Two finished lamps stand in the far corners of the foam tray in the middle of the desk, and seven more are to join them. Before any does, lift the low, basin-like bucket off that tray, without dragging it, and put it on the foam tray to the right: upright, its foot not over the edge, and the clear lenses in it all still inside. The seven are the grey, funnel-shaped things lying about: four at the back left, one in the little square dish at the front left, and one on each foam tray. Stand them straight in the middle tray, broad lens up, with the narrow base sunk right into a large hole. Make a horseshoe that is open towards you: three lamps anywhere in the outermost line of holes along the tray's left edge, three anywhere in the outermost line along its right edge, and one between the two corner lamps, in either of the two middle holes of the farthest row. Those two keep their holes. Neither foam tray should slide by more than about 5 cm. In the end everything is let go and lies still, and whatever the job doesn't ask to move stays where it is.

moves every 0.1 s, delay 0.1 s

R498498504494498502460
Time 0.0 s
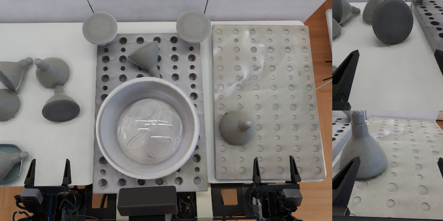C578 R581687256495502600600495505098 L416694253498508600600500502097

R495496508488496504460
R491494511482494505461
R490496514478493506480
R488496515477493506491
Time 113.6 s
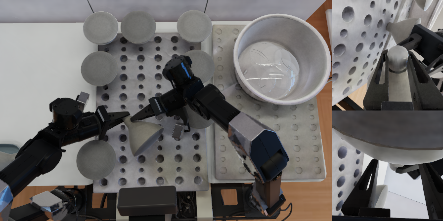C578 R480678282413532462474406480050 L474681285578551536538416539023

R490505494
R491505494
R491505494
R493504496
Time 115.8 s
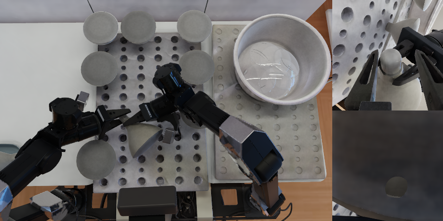C578 R474681278414532461474406480033 L474681286578551536538416538052

R502499504
R502499503
R501500502
R508501495495502497490 L490496496
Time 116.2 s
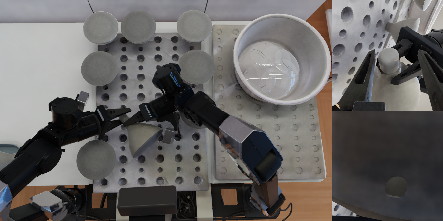C578 R474681279414532461473406480033 L474680286578551536538416538055

R515503487489504495490 L481490492
R521503480486505494490 L473483491
R524500478485506494490 L470481491500497500500
R526498477485506494490 L467487492496494501490
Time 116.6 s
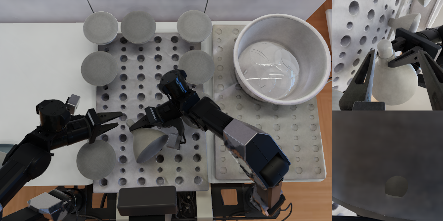C578 R479685274414534461464407498033 L467677282578552535539417539055

R526498477486506494490 L465492492494492502490
R528498478486507494490 L464498493492489504494
R529498480486507494490 L463500493491488504500
R531498482486507494490 L464502493490487504500
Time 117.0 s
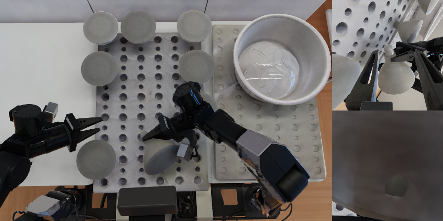C578 R489687266415535461454414523033 L454675278572559537537423551047

R532499483486508494490 L464504494489486504500
R534500485486509494490 L464505493489486505500
R535500486486509494490 L463506493489485505500
R536502488486510494490 L463506493489484505500
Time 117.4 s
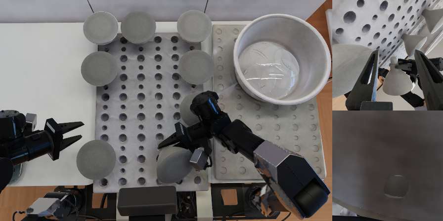C578 R501689260415536462449427545033 L441678274562568539530434569047

R535504490486510495490 L464507493488484505500
R535507492486511496490 L464507493488485505500
R534510493486512496490 L464507493488485505500
R533514494486513496490 L463508493487484505500
